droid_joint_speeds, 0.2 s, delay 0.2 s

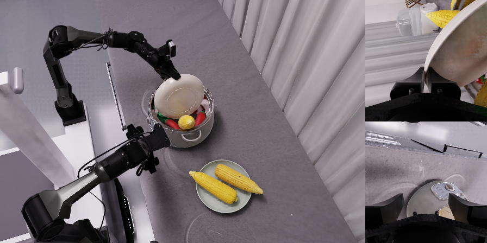R joints 21 77 -70 27 68 5, 250 -107 168, 18 49 -85, -19 87 46, 82. L joints -3 100 -73 -94 59 26, 423 90 237, 46 -88 -13, 4 16 -99, 4. Camera 216 -600 1073, 17 51 -84, 95 -32 0

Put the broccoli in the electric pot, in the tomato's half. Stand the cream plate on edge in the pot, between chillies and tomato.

[0.00, 0.00, 0.00, 0.00, 0.00, 0.00, 0.05, 0.00, 0.00, -0.02, 0.01, 0.00, -0.02, 1.00]
